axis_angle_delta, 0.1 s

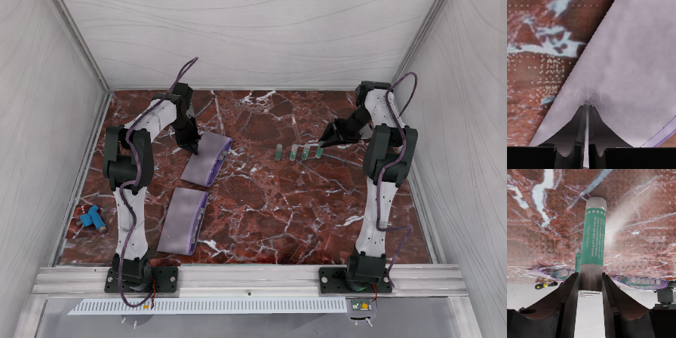R 435 -256 75, -8 41 -91, -97 -23 -2, 19. L 431 190 35, 17 -15 -97, 18 -97 18, 0. Camera -174 -3 941, 50 -1 -86, 0 -100 1

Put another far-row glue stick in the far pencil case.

right position: -0.6 0.1 0.1; rotation: 0.02 1.00 0.00 2.0; gripper: 0.8
left position: -0.1 0.1 -0.6; rotation: -0.02 0.90 0.43 0.8
